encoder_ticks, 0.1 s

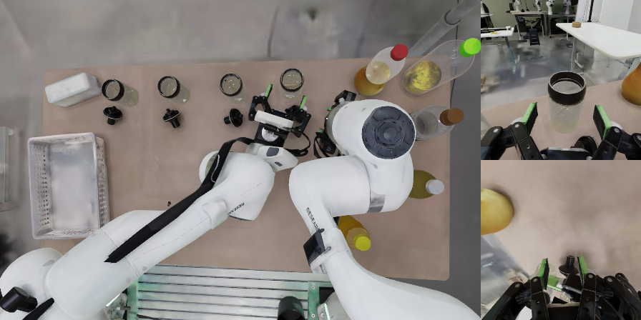R joints 17 -1 -9 -132 4 143 117, 554 -322 98, 19 7 -98, -93 34 -16, 45. L joints -49 48 0 -77 124 146 -133, 636 -223 72, 91 -34 -25, -35 -94 0, 82. Camera 449 -206 852, 1 14 -99, 0 -99 -14
2241,2039,1945,547,2090,3674,3379,45,1492,2595,2049,1168,3455,3708,538,82

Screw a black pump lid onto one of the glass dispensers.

2241,2039,1945,547,2090,3674,3379,45,1509,2645,2045,1249,3432,3734,577,82
